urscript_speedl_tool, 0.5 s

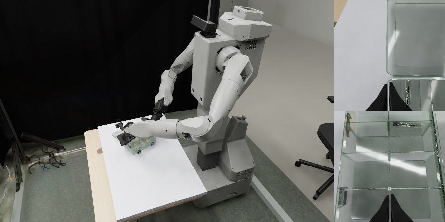R -129 1068 1284, -46 79 -41, -64 2 77, 3. L -281 1076 1214, -36 84 41, 76 0 65, 3. Camera 1131, 0 56 83, 100 0 0

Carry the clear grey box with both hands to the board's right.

speedl(in_tool([0.001, 0.066, 0.011, -0.32, 0.01, 0.37]), a=5) # right
rq_move(255) # right
speedl(in_tool([0.111, 0.021, 0.072, -0.25, 0.01, 0.41]), a=5) # left
rq_move(255) # left
